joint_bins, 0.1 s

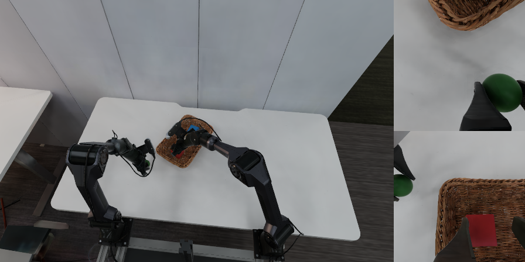R joints 43 130 -96 16 26 -31, 394 108 113, 29 52 -80, 88 -48 1, 60. L joints 0 104 -42 -30 26 85, 296 252 65, 16 -22 -96, -85 -52 -2, 44. Camera -174 -25 1059, 57 3 -82, 7 -100 1

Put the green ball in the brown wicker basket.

128 128 127 128 130 129 153 126 126 125 132 131 121 0
